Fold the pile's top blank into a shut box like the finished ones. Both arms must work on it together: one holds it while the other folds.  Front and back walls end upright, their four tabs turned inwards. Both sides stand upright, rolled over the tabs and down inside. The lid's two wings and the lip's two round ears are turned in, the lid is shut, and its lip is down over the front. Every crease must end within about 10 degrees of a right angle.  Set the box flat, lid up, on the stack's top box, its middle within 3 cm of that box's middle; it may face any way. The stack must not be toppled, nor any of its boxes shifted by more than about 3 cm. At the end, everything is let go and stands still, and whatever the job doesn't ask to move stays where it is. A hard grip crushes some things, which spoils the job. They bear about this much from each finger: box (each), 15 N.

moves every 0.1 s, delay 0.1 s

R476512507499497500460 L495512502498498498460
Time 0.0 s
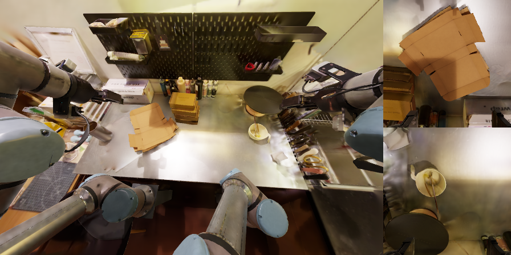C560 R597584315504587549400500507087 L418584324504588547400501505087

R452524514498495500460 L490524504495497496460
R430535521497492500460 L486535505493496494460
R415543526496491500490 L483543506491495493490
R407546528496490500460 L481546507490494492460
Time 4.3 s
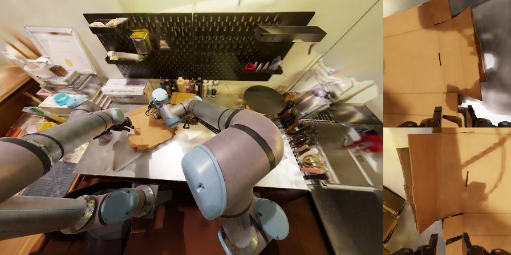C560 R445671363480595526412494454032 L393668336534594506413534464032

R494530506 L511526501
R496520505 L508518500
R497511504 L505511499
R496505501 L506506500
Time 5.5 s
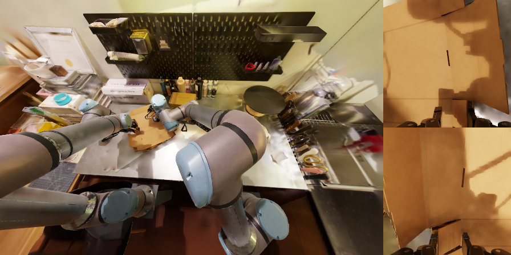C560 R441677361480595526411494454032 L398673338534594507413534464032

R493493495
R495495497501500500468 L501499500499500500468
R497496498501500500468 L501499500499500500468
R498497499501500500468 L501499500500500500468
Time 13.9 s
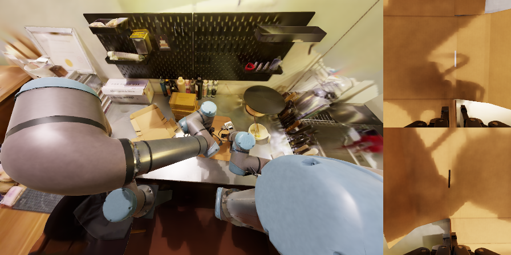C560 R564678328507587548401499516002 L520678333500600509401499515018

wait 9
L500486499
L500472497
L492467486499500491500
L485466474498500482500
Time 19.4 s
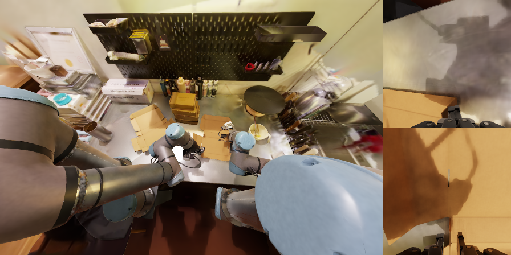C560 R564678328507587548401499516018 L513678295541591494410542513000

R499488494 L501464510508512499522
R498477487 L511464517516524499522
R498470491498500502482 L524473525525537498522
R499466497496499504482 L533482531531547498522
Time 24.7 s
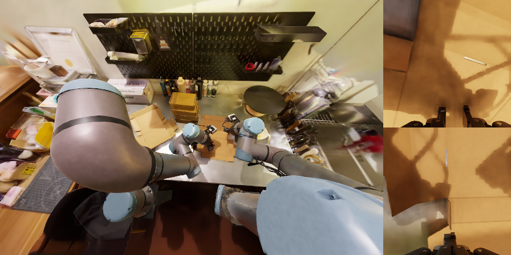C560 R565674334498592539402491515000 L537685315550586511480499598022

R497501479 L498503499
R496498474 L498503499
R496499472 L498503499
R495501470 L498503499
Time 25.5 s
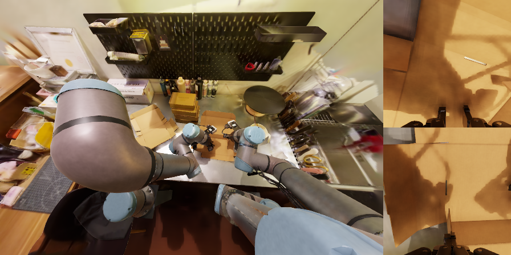C560 R563676321497592539402491515000 L537685315550586511480499598022

R498506488 L498503499
R499504493 L498503499
R499502496 L498503499
R500501498 L498503499
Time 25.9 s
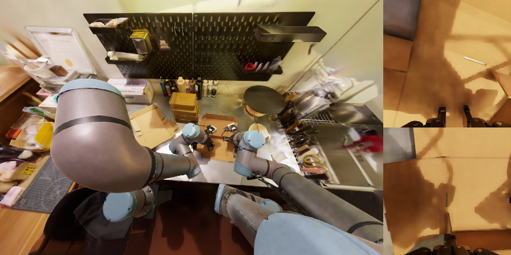C560 R563677319497592539402491515000 L537685315550586511480499598022

R502488498498500502500 L498503499
R505475498496499505500 L498503499
R519465496488497516500 L498503499
R519467497489497516500 L498503499
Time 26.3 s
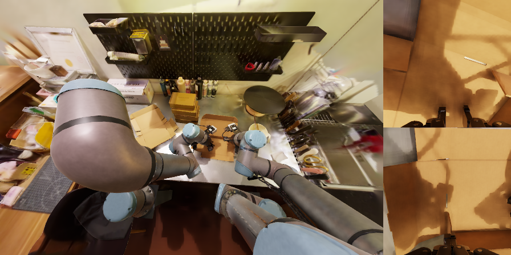C560 R564674319495593536402489515000 L537685315550586511480499598022

R532462494482495527500 L498503499
R536464494482494530500 L498503499
R541466495482494532500 L498503499
R533473496487495526500 L498503499
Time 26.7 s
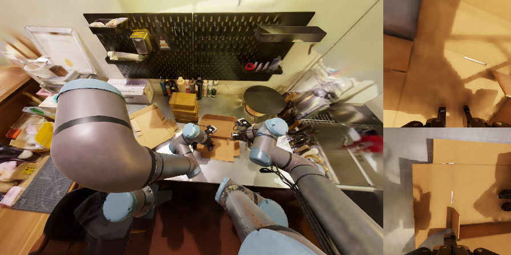C560 R571666318474594521405471513000 L537685315550586511480499598022

R523481498492497518500 L498503499
R513488499496498510500 L498503499
R507494500498499505500 L498503499
R503497500 L498503499
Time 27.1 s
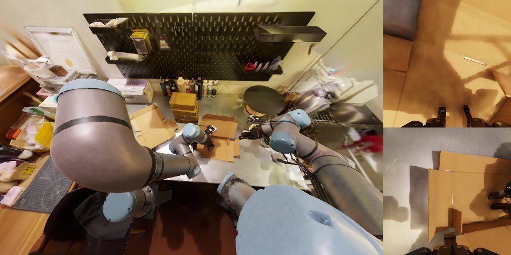C560 R576662317460591514410458513000 L537685315550586511480499598022

R502499500 L498503499
L498503499
L498503499
L498503499
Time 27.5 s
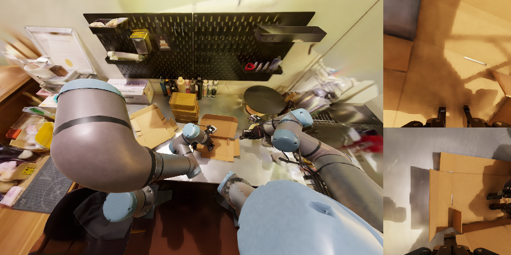C560 R577661317459590513411457513000 L537685315550586511480499598022

L498503499
L498503499
L498503499
L498503499
L498503499
L498503499
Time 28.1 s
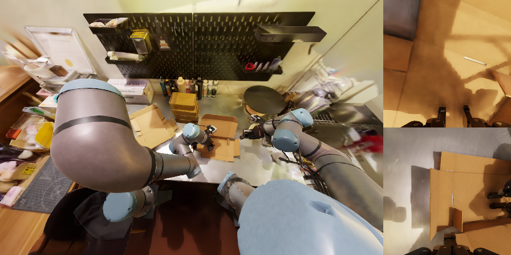C560 R577661317459590513410458513000 L537685315550586511480499598022

L498503499
L498503499
L498503499
L498503499
R497505481499500500500 L498503499
R493510462498499501500 L498503499
R491515445497499501500 L498503499
R489518433496499501500 L498503499
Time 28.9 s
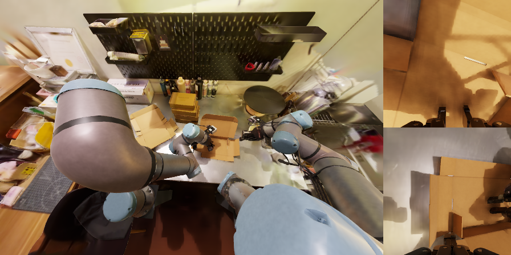C560 R576663312459590512410458513000 L537685315550586511480499598022

R488520427496498501500 L498503499
R487521424496498501500 L498503499
R487527432496498501500 L498503499
R488534441497499501500 L498503499
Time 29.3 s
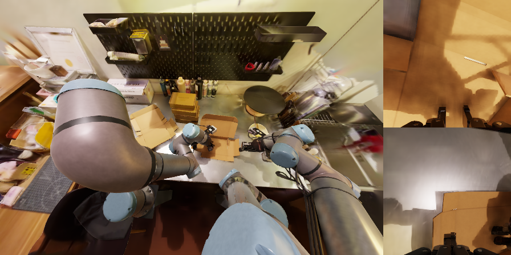C560 R573668292458590508411457513000 L537685315550586511480499598022

R490542462 L498503499
R492549480 L498503499
R495547493 L498503499
R496542500 L498503499
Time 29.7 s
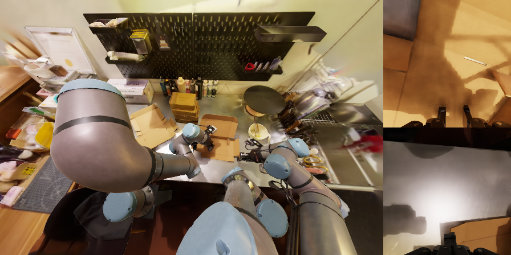C560 R571679285458590507411457514000 L537685315550586511480499598022

R498530502 L498503499
R498519502 L498503499
R499510501 L498503499
R499505501 L498503499
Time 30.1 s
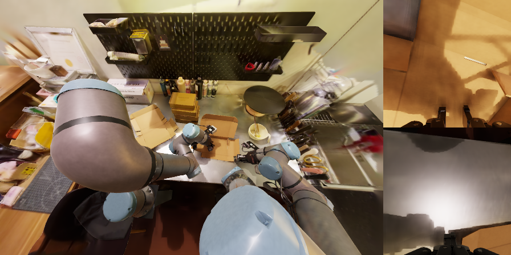C560 R570685286458590507411457514000 L537685315550586511480499598022

R494500501 L498503499
R489497502 L498503499
R487491503 L498503499
R486487504 L498503499
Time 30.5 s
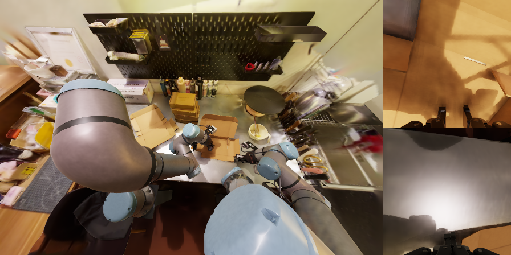C560 R568685286458590507411457514000 L537685315550586511480499598022

R484484504 L498503499
R484482505 L498503499
R482484505 L498503499
R481485505 L498503499
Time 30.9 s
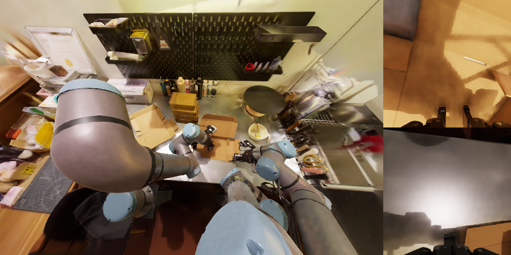C560 R565682287457590507411457514000 L537685315550586511480499598022

R482489504 L498503499
R484491504 L498503499
R489494503 L498503499
R493496502 L498503499
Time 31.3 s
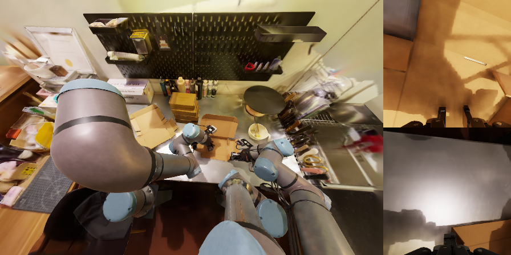C560 R560679288457590507411457514000 L537685315550586511480499598022

R497497501 L498503499
R499497501 L498503499
R501491496498499494500 L498503499
R502484491497499489500 L498503499
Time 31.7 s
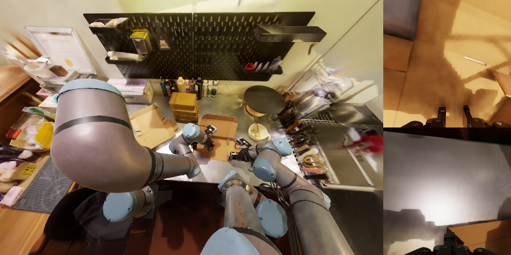C560 R560679288458590507411457514000 L537685315550586511480499598022

R496477481493499479500 L498503499
R490473473490499471500 L498503499
R490486477491499473500 L498503499
R491500483493499478500 L498503499
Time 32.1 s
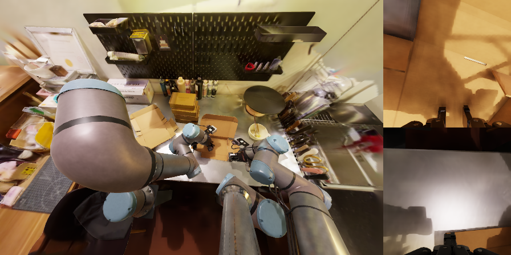C560 R558674282477597499404477515000 L537685315550586511480499598022

R495510492497499485500 L498503499
R498516498499500491500 L498503499
R499515499499500495500 L498503499
R500511500 L498503499
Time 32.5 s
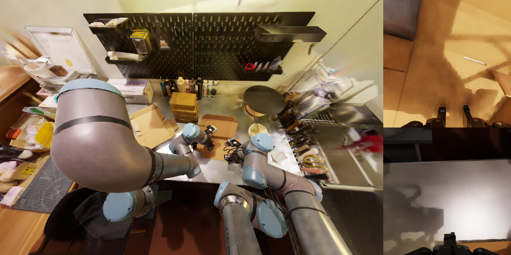C560 R557677281486599497402487515000 L537685315550586511480499598022

R501504507 L498503499
R503498513 L498503499
R504493519 L498503499
R505489525 L498503499
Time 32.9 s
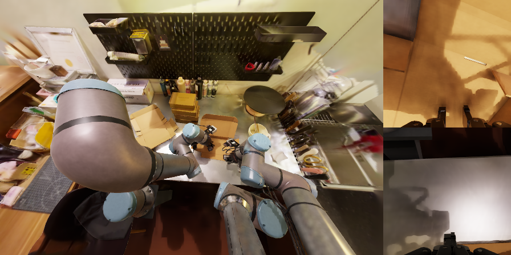C560 R557678284487599496402488515000 L537685315550586511480499598022

R505489527 L498503499
R505489529 L498503499
R505493530 L498503499
R505496530 L498503499
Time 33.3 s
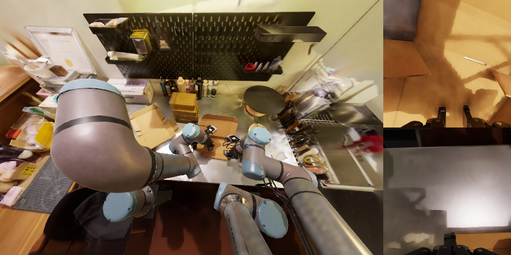C560 R558675290487599496402488515000 L537685315550586511480499598022

R505501529 L498503499
R505505528 L498503499
R505507524 L498503499
R504507519 L498503499
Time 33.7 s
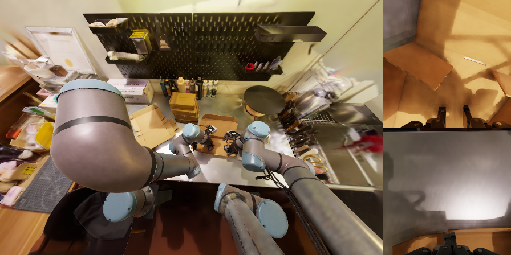C560 R559676296487599496402488515000 L537685315550586511480499598022

R503505513 L498503499
R502503508 L498503499
R501501505 L498503499
R501500502 L498503499
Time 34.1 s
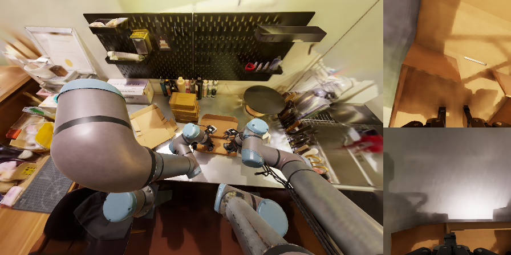C560 R560677299487599496402488515000 L537685315550586511480499598022

R501493502 L498503499
R501487501 L498503499
R501484500 L498503499
R500483500 L498503499
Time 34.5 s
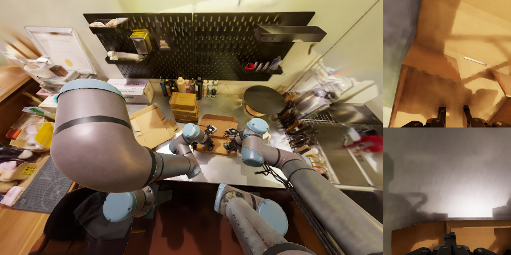C560 R560676299487599496402488515000 L537685315550586511480499598022

R500487500 L498503499
R500491500 L498503499
R500494499 L498503499
R500496499 L498503499
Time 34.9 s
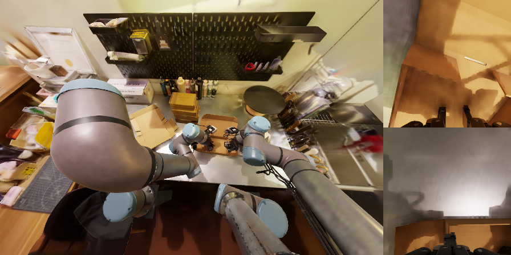C560 R560673299487599496402488515000 L537685315550586511480499598022

R500497499 L498503499
R501498499 L498503499
L498503499
L498503499
